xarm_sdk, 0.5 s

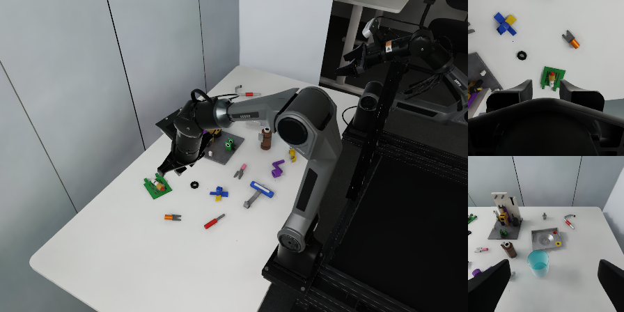R 111 -298 295, 85 5 -52, 6 -100 0, 100. L 338 266 201, 32 -15 -93, 23 97 -8, 35. Camera -106 758 851, 37 -63 -69, -86 -51 0
right.set_servo_cartesian([110.6, -297.9, 294.7, 180.0, -58.8, 3.5])
right.set_gripper_position(850)
left.set_servo_cartesian([337.5, 266.1, 200.8, -175.3, 20.4, 168.4])
left.set_gripper_position(295)

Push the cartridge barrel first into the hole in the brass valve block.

left.set_servo_cartesian([445.1, 249.2, 97.2, -172.3, 15.3, 167.8])
left.set_gripper_position(287)
